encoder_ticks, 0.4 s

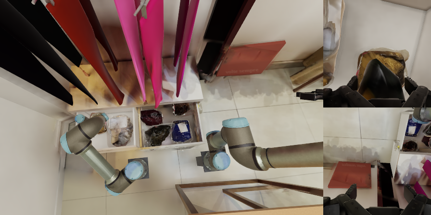R joints 1 -94 35 -33 -61 -91, 268 -577 1103, 48 0 -88, -4 100 -2, 88. L joints 123 -35 101 -156 -91 22, 435 742 199, 0 0 -100, -20 98 0, 87. Camera 41 109 1764, 32 -3 -95, -10 -100 0
2054,979,2450,1675,1353,1017,88,3449,1645,3195,277,1014,2302,87

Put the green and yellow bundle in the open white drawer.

2054,979,2450,1675,1353,1017,88,3449,1651,3193,273,1014,2302,88
